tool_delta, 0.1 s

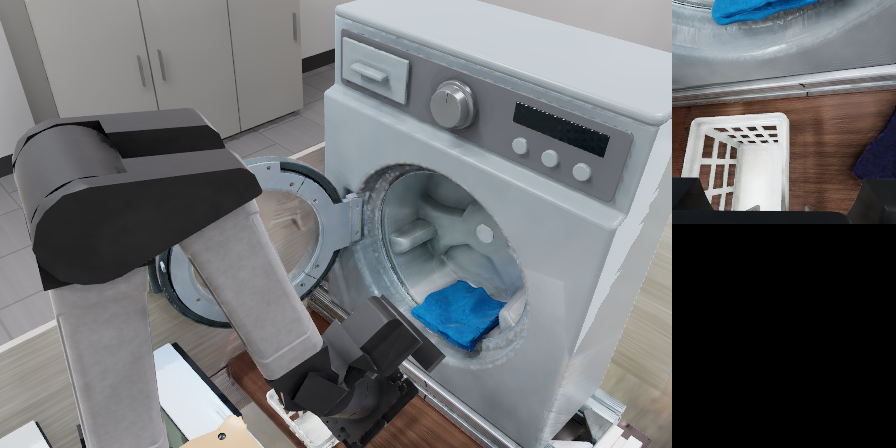R 17 635 446, 30 79 54, 65 24 -72, 38. Camera 688, 0 60 80, 100 0 0

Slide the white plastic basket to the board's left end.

R516502503498504500499
